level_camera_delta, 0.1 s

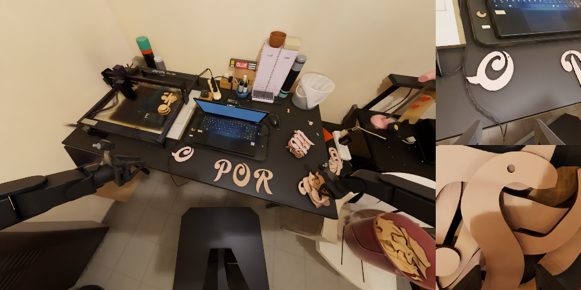R 490 610 116, -7 100 -1, 89 6 46, 39. L -284 441 183, 53 58 61, 83 -23 -50, 38. Base. Camera 644, 1 86 50, 100 -1 0

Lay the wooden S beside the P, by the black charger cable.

R498502503501500500502 L500500500500500500501 B500500500
